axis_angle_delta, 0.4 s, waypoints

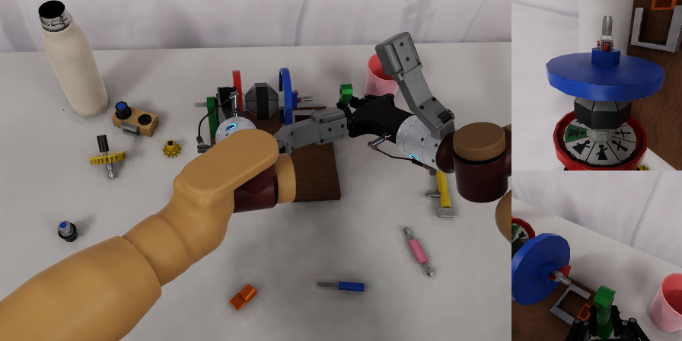R 695 -136 79, 74 44 -51, 52 -86 1, 16. L 697 60 92, 82 14 -56, -56 -1 -83, 20. Camera 172 42 774, 51 -3 -86, -6 -100 0

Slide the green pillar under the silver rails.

right position: 0.3 1.0 -0.9; rotation: 0.78 0.00 -0.62 0.4; gripper: 0.0
left position: 0.0 -0.1 0.1; rotation: 0.71 -0.57 0.42 0.2; gripper: 0.0
